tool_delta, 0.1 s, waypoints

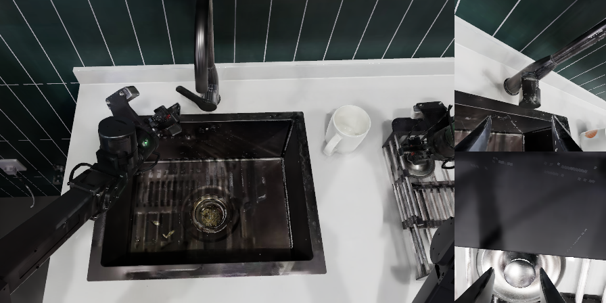R 446 783 397, -4 98 21, 99 2 11, 41. L -125 682 451, 36 34 87, 73 -68 -4, 55. Camera 829, 0 89 46, 100 0 0

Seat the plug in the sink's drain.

R497500510500500501501 L500500500501500501501
